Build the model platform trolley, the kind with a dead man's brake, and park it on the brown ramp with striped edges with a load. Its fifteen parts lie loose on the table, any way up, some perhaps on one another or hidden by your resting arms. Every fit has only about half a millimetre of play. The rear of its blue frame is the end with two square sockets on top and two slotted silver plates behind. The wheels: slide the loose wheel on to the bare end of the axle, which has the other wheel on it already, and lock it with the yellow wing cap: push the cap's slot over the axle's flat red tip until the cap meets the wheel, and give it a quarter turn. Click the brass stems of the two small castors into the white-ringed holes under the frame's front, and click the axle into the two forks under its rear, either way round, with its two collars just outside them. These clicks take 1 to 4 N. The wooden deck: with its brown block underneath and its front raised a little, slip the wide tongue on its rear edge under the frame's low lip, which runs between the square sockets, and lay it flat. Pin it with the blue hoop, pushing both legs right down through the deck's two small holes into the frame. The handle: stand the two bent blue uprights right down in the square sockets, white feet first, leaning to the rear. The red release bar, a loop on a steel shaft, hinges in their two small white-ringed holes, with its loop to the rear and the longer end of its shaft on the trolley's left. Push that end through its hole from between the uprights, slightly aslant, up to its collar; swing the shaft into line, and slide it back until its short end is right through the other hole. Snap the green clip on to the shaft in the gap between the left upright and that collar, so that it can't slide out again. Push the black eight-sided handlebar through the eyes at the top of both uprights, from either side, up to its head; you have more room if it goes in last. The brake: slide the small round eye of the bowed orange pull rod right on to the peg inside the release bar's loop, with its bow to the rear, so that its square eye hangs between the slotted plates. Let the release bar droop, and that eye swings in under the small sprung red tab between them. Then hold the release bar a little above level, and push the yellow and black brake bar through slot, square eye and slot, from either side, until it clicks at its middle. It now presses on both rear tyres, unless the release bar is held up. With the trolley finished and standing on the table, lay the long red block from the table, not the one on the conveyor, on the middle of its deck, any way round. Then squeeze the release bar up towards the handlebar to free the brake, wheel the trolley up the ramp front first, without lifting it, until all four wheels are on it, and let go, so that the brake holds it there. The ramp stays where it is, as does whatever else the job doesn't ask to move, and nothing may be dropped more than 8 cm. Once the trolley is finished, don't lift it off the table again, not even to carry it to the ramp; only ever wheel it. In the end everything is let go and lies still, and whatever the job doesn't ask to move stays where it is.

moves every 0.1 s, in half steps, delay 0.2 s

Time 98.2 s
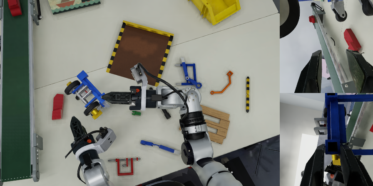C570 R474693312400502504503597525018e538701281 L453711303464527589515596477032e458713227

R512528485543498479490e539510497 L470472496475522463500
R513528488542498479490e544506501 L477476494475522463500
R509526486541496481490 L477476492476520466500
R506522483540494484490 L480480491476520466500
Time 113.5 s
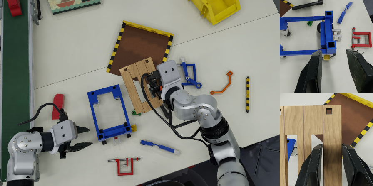C570 R506711336460556572591515539025e551700282 L466712291579556524527503404032e438681236

R426500488478514496490 Le496486499
R435514481477510488490
R431522473475506481490 L501504496
R432522470477502481490
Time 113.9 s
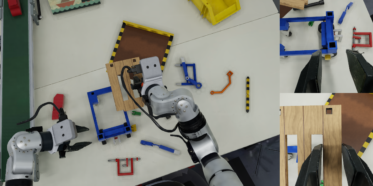C570 R497711336471567568595516525025e538697283 L466711291579556524527503404032e437679236

R449526469484500479490
R459526471489496477490
R459520471494494481490
R471510479499494485490
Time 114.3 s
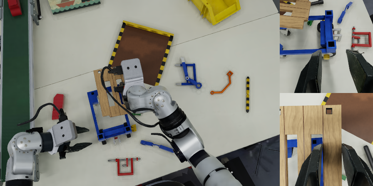C570 R487716330478579558597510522025e529692284 L466712291579556524527503404032e437679236

R474508482500494487490
R474502484502494488490
R476500485501494490490
R483502488504494495490
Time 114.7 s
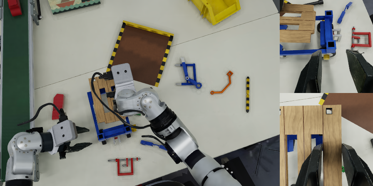C570 R485719328483582554597505523025e526690283 L466712291579556524527503404032e437679236

R489502488505494498490
R488502485507494498490e489516483
R488502485507494498490e488516481 Le497488501
R491502488507496498490 Le497488501
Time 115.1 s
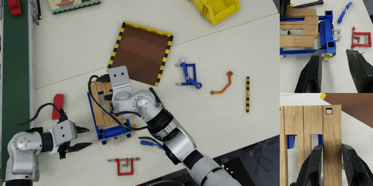C570 R484721326485584553597503523025e525690282 L466712291579556524527503404032e437679236

R494496494507496498490
R489492494507494498490 L501506498
R487490495507494498490
R487492495507494498490
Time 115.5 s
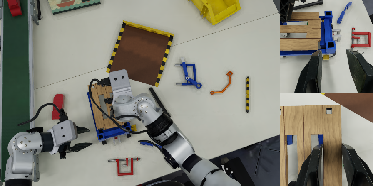C570 R484723325484584552597504523025e524692280 L466712291579556524527503404032e437678236

R487492495507494498490
R487492493507494498490
R489492494505496498490
R493496495
